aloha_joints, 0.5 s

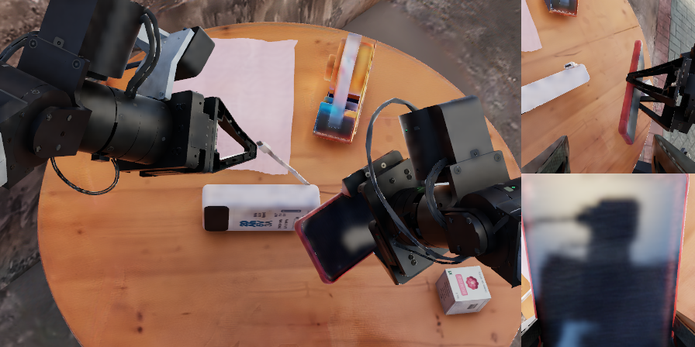R joints 19 86 58 -29 -3 78, 355 -176 123, 50 24 -84, -70 -47 -54, 76. L joints -31 104 90 -33 30 -26, 372 -14 224, 25 -74 -63, -39 -67 63, 54. Camera 8 0 707, 57 -8 -82, -5 -100 7
[-0.547, 1.811, 1.573, -0.571, 0.527, -0.460, 0.55, 0.331, 1.508, 1.013, -0.501, -0.061, 1.355, 0.77]

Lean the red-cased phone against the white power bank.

[-0.547, 1.817, 1.550, -0.527, 0.671, -0.378, 0.54, 0.381, 1.421, 0.975, -0.368, -0.057, 1.538, 0.35]
